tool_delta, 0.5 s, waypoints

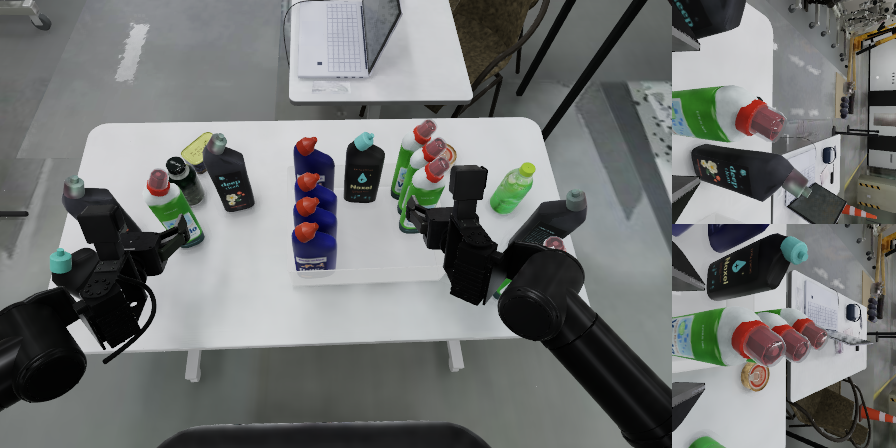R 200 647 397, -3 53 85, 100 -1 5, 77. L -310 648 354, -5 43 90, 100 -1 5, 97. Camera 851, 2 88 47, 100 -2 0

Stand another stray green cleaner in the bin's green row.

R465532433495504504501 L500500500500500500499
